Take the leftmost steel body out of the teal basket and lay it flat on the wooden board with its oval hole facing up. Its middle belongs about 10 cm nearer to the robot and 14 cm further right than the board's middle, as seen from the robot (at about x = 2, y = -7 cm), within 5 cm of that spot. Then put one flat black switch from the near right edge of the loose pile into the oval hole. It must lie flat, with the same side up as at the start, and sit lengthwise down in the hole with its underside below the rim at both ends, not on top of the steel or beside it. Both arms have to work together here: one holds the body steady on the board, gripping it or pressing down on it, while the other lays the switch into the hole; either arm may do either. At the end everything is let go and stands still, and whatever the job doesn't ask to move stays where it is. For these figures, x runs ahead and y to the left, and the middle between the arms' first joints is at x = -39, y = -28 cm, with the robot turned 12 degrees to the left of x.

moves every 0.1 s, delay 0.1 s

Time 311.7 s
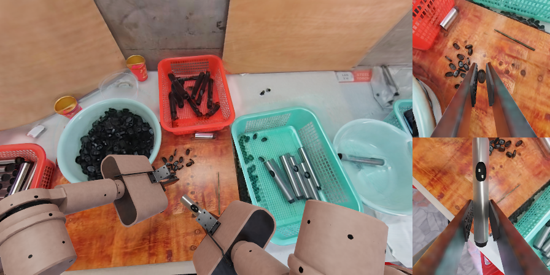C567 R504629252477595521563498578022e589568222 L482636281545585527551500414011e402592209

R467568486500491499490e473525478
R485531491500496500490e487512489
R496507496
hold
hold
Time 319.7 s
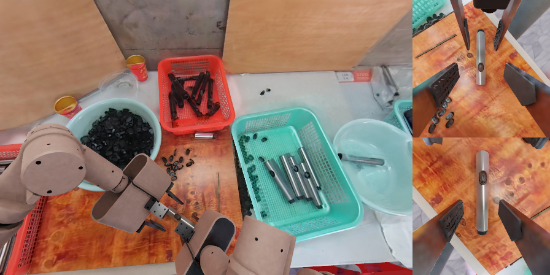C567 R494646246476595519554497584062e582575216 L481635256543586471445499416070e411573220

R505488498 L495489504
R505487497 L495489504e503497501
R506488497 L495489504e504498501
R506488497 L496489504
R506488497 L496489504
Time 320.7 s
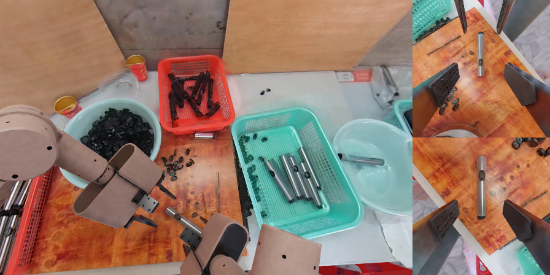C567 R498637244476595519554497584069e585572218 L477628258543586471446499416070e411569222

hold
hold
hold
hold
hold
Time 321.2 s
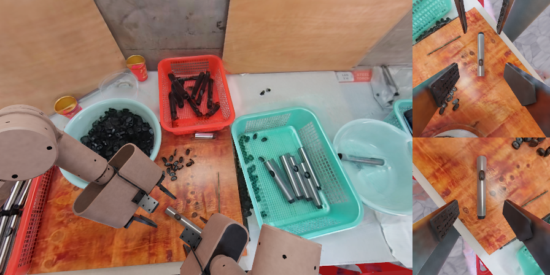C567 R498637244476595519554497584069e585572219 L477628258543586471446499416070e411569222

hold
hold
hold
hold
hold
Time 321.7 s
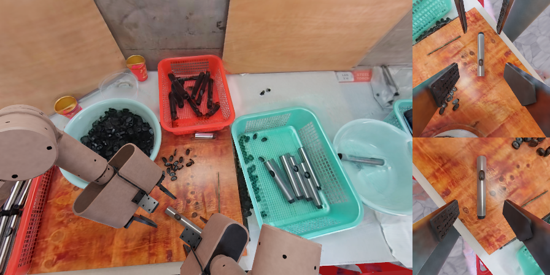C567 R498637244476595519554497584069e585572219 L477628258543586471446499416070e411569222

done
